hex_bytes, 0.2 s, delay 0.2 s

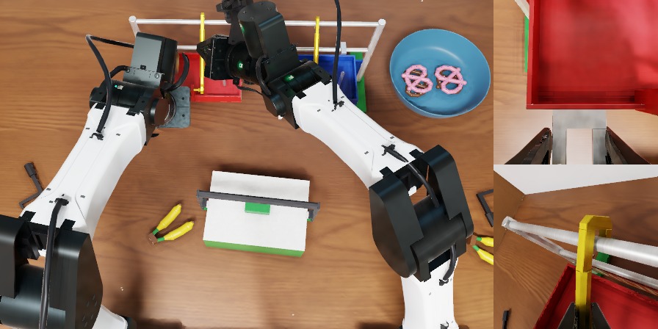R -78 717 465, -69 49 53, 71 59 37, 7. L -143 768 382, 1 90 45, 100 0 -2, 32. Camera 901, -1 94 33, 100 1 0

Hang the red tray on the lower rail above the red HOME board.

7E17C581D80B7FE800FFF7FC7EE8007FF801811FFF
